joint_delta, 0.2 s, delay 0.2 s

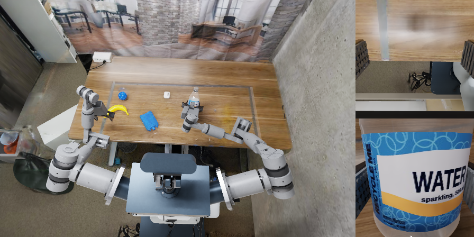R joints -47 97 41 -96 -20 101 76, 549 -112 125, 82 -16 -55, -20 -98 0, 66. L joints 42 92 -98 -108 -22 148 -29, 389 428 157, 4 -1 -100, 0 -100 1, 81. Camera -150 -27 1259, 46 1 -89, 4 -100 1

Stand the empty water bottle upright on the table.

R460516368558307459609496
